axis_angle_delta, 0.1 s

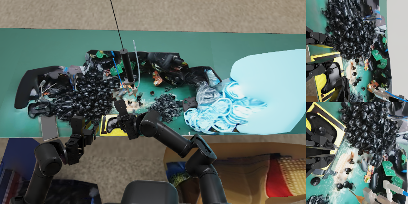R 541 153 43, 58 31 -76, 47 -88 0, 11. L 466 286 105, 78 -12 -62, -14 -99 1, 28. Camera 36 -5 1150, 47 0 -88, 1 -100 1

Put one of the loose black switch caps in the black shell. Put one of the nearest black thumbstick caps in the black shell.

right position: -0.4 0.8 -0.3; rotation: 0.95 0.22 -0.21 0.3; gripper: 0.7
left position: -0.5 1.3 0.4; rotation: 0.25 -0.68 -0.69 1.5; gripper: 2.7
